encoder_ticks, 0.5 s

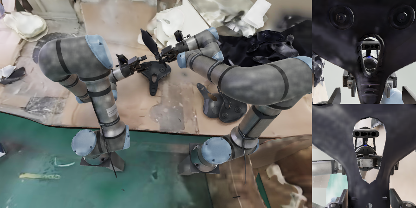R joints -70 -103 -111 -48 157 -6, 463 -14 265, -26 88 -39, 34 -30 -89, 63. L joints -74 -117 -140 -15 -22 16, 473 39 250, 27 -89 37, -32 28 91, 88. Camera -172 -22 959, 46 1 -89, 6 -100 2
1254,876,787,1497,3833,1984,63,1203,716,452,1874,1801,2225,88

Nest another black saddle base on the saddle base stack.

1281,861,768,1589,3829,2052,22,1167,756,472,1738,1796,2312,87
